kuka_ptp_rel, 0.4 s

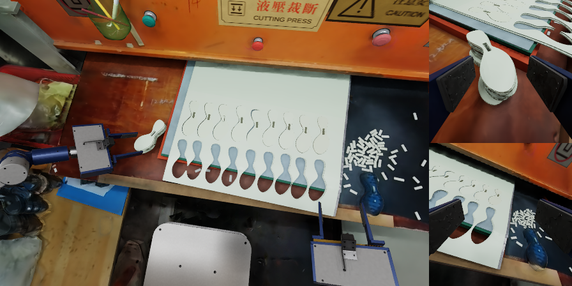R joints -138 68 121 -146 32 33 -15, 393 -403 174, 94 -1 -34, 10 -94 33, 86. L joints -105 -56 129 -96 -73 40 45, 516 213 80, 38 -74 -56, -88 -47 2, 61. Camera 372 -119 776, 25 10 -96, 14 -99 -6

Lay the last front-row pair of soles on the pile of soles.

L: PTP_REL {A1 2.08, A2 5.58, A3 0.15, A4 -11.94, A5 5.75, A6 0.53, A7 -11.22}
L: GRIP(60.6)
